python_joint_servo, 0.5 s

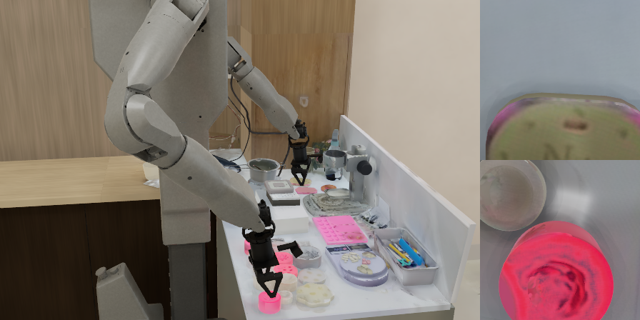R joints 42 -57 13 102 -68 -32 -21, 195 -442 74, 18 -1 -98, -1 -100 1, 89. L joints 43 47 -91 -56 68 33 9, 524 418 18, 14 -6 -99, -41 -91 0, 88. Torso joints -50. Base. Camera -90 -1742 918, 15 93 -34, 99 -16 0
right.servo_j([0.732, -0.996, 0.218, 1.785, -1.184, -0.565, -0.371])
right.gripper.move(0.089)
left.servo_j([0.742, 0.827, -1.589, -0.983, 1.179, 0.572, 0.154])
left.gripper.move(0.088)
torso.move(-0.050)
base.move(0.000, 0.000, 0.000)

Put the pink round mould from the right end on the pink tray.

right.servo_j([0.660, -0.982, 0.286, 1.721, -1.169, -0.550, -0.352])
left.gripper.move(0.090)
